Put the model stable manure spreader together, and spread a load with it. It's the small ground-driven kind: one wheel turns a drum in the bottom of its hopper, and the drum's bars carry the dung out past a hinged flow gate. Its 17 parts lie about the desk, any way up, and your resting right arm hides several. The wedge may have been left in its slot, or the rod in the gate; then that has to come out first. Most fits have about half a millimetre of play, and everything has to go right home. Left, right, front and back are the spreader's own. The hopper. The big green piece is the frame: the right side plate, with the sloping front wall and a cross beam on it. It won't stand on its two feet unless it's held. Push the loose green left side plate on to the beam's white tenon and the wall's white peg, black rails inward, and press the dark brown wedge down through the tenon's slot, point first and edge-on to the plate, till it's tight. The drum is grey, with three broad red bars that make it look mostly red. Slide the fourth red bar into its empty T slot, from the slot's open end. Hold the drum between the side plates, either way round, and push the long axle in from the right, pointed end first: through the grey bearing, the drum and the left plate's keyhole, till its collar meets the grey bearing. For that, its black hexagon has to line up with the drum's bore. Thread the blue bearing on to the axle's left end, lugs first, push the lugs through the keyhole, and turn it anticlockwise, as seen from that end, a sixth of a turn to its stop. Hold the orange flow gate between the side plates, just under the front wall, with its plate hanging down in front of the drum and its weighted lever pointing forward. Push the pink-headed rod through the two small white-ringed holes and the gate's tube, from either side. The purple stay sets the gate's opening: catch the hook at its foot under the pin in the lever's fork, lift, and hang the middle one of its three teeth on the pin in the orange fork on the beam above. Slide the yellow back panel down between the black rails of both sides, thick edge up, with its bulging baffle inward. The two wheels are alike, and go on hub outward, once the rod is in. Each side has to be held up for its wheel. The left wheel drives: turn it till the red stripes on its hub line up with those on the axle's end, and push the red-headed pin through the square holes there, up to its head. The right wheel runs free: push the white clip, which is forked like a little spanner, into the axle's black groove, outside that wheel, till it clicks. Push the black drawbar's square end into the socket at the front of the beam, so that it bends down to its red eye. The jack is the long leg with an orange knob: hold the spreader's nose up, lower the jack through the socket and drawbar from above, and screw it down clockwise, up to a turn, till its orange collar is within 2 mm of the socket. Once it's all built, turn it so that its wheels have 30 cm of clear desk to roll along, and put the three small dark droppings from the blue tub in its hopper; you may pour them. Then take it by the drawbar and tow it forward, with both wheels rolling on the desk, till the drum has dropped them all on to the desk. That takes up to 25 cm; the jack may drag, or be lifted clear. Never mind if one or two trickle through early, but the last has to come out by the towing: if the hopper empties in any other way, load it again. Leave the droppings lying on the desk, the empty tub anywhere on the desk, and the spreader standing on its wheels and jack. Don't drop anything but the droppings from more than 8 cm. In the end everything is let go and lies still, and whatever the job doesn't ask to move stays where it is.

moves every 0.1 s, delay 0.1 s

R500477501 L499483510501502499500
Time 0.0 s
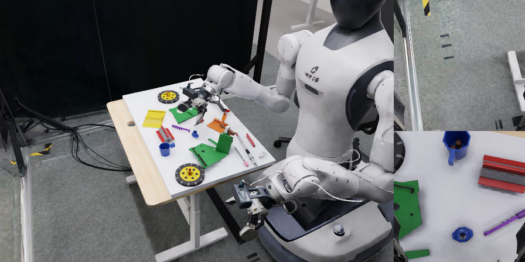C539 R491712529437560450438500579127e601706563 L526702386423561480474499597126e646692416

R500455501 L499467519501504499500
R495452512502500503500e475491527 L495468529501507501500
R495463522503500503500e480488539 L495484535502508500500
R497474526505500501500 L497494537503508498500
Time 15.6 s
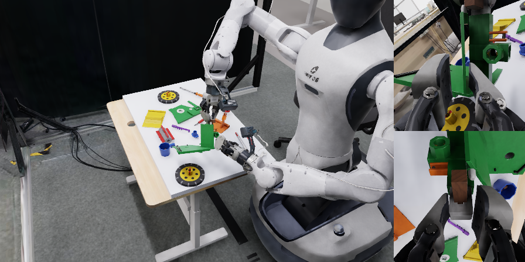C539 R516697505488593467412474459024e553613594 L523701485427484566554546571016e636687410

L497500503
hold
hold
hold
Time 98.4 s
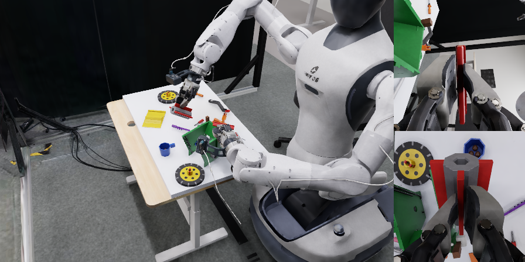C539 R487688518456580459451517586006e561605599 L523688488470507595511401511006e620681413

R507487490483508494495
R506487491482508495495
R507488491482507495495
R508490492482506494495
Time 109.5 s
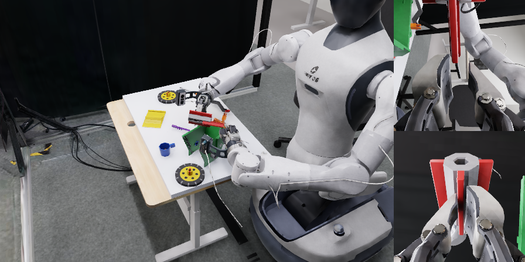C539 R504687502478489403489599491006e582677605 L531687487484504599509401506015e619680413

L512501501500503500500e503497491
L509501501e501495490
L507502504499502500485
L506501508500502500485
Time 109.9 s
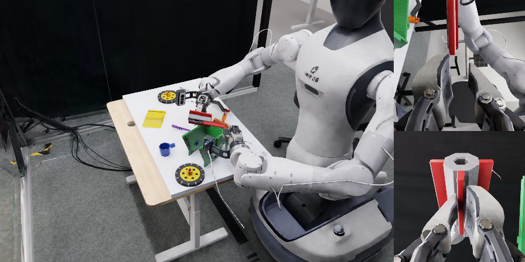C539 R504687502478489403489599491006e582677605 L534688487486504599509401506011e620679410

L506500509500502500494
L505501507
L505501506
L505500505
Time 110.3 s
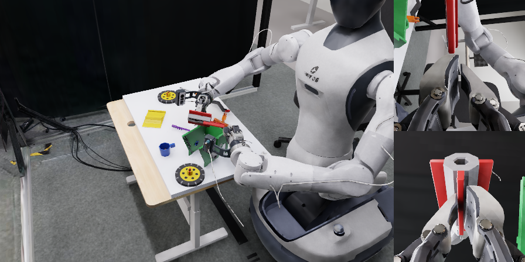C539 R504687503478489403489599491006e582677605 L534688488486504599509401506000e621680410

L505500505
L505500505
L505501505
L504501505
L503500504
L502500503
L502500503
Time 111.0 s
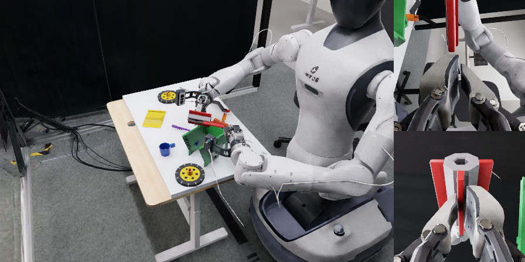C539 R504687503478489403489599491006e582677605 L535688489487505599509401506000e620679411

L502500503
L502500502
L502500502
L502500503
L502500503
L502500502
L502500502
L502500503
L493499505
L484498507
R502499499 L478497509
R508500496 L479497509
R513500493500496500495 L484497508
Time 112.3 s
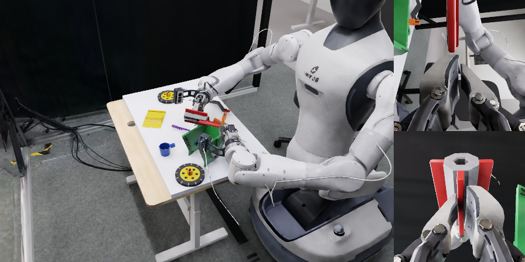C539 R499686505472490404489599492006e582677605 L529688490489505599509401506000e615677414

R518501491500494500495 L486497508
R520502490499493500495 L486496509
R522502488499493500495 L486495509
R520502489500494500495 L489495509e488491503
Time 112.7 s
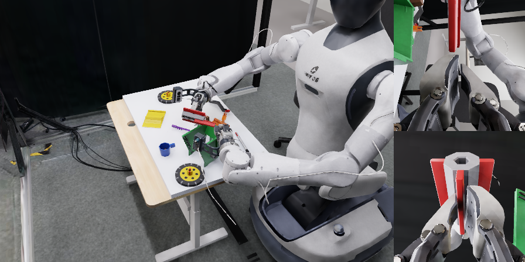C539 R502686504475489404489599492007e582676605 L525688492488505599509401506000e610675416

L494500503e491491499
R497501503 L494502501
R496501503 L494501501
R497501502 L494499501
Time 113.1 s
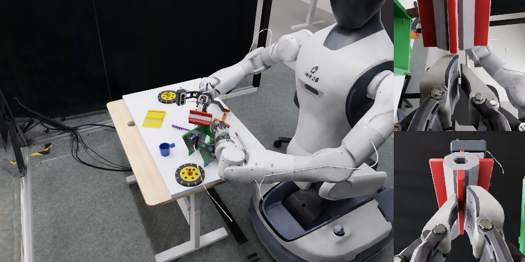C539 R505686502478489403489599491006e582677605 L521687493488505599509401506000e607672417

R499501501 L497499500
L498499500
hold
hold
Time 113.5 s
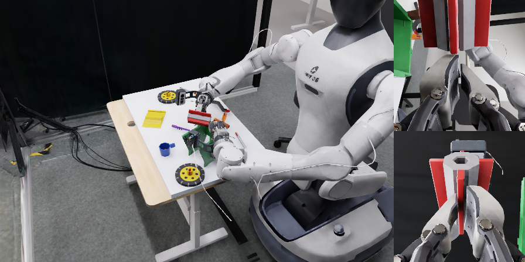C539 R504686502477489403489599492006e582677605 L520687494488505599509401506000e606672418

L511501490500500502514
L522503480499501503512
R498502502 L521504481499501502509
R498502502 L519510491495503507500
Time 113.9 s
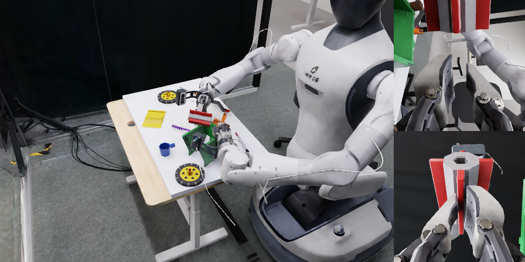C539 R505686502478489403489599491006e582677605 L525688489488505599511401507012e610673414

R498501502 L521517497491506512500
R498501501 L521521498489507514500
R498501501 L520521499489507514500
L520520500490506514505
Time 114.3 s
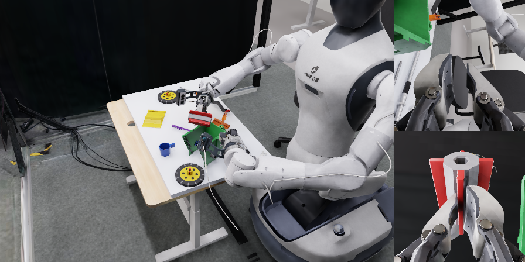C539 R505687502478489403489599492006e582677605 L532694487493516598529406518012e614674409

L520520500489507514505e508496486
L520521500489507514500e507495486
L520521500489507514500
L520521500489507514500
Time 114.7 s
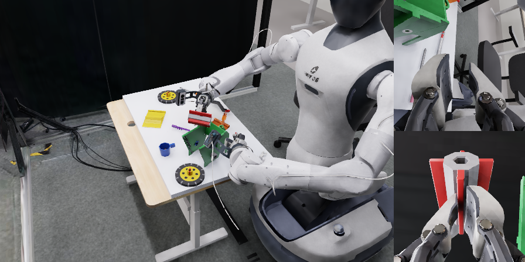C539 R504687502478490403489599492006e582677605 L539702487497530595550418528017e617673404

L520520501489507514500
L521520501489507514500
L521520501490507514500
L521520501490507513505
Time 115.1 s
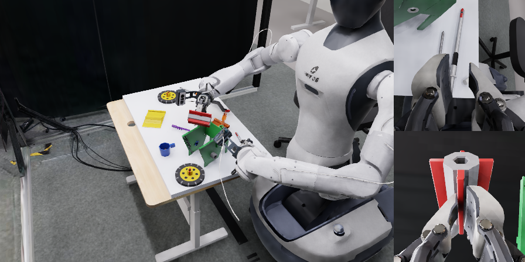C539 R504687502478490403489599492006e582677605 L547711486497545589569437535017e622674401

L521520501489507513505
L521519501489507514500
L521519501490507514500
L521520501490507513500
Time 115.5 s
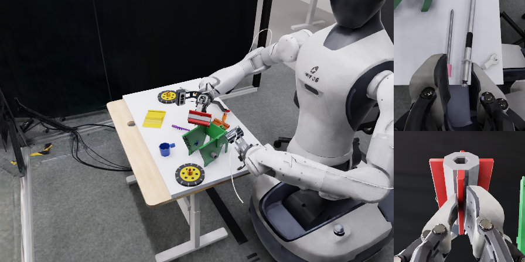C539 R504687502478490403489599492006e582677605 L554719486493558581584459536021e628675398

L521520501490507513500
L520518501491507512500
L518515501492506510500
L514512501494504508500
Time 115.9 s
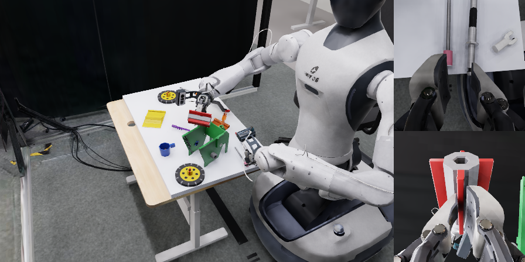C539 R504687502478490403489599492006e582677605 L561728486487568572593484532021e634677396

L509507502497502504500
L508506501497502503500
L507507500496503504500
L508507500497503504500
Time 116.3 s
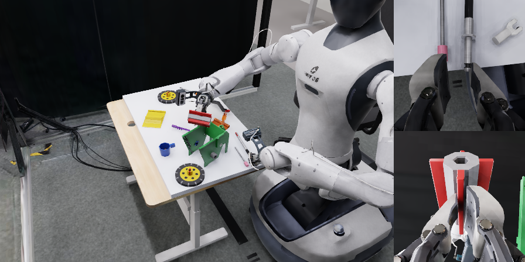C539 R504687502478490403489599492006e582677605 L563730486485570569595491530021e637677396

L508507500497502504500
L508507500497502503500
L507506501497502503500
L506506500497502503500
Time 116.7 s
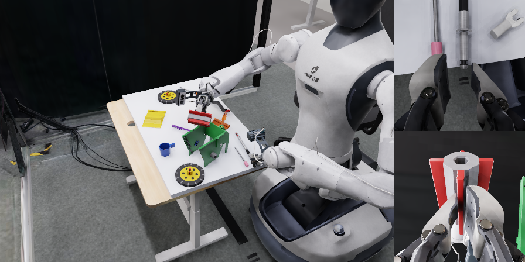C539 R504687502478490403489599492006e582677605 L566733486482573566596499527021e639678396

L505503500
L503502500
hold
hold
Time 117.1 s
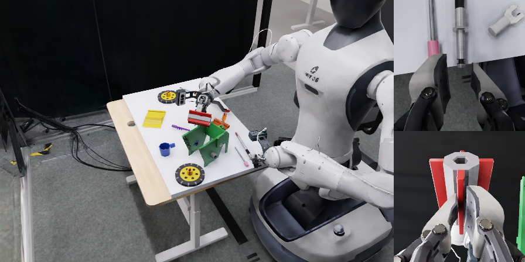C539 R504687502478490403489599492006e582677605 L567734486482573566596500526021e639678396

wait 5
L498505504500500498500
L496509509501500496500
L496508511501500496500
L496507508
L498504504501500499500
